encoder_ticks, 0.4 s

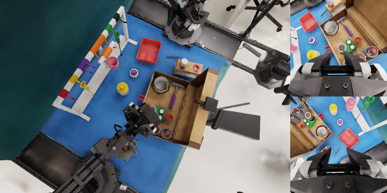R joints 22 -43 34 -23 80 50, 3 -254 280, 25 43 -87, 87 -49 0, 49. L joints -15 -14 44 9 15 3, -65 89 157, -5 -69 -72, -93 29 -22, 35. Camera -118 201 891, 12 -22 -97, -87 -49 0
2303,1554,2435,1786,2961,2620,49,1877,1890,2551,2153,2218,2082,35

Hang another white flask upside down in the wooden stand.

2302,1554,2434,1786,2961,2620,50,1795,1884,2463,2050,2500,2047,36
